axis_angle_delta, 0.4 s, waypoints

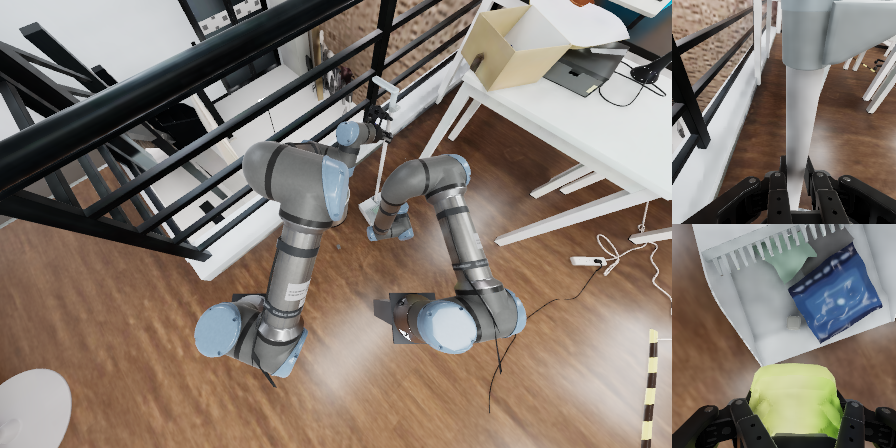R 481 -330 108, -1 0 -100, 17 -98 0, 71. L 752 -242 614, 52 -64 -56, -70 -70 14, 21. Camera 78 -7 1322, 33 0 -94, -1 -100 0

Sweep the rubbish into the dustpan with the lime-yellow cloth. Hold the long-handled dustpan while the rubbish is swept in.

right position: 0.1 0.0 0.1; rotation: 0.02 -0.82 -0.57 0.2; gripper: 6.1
left position: 0.0 0.0 0.0; gripper: 0.0
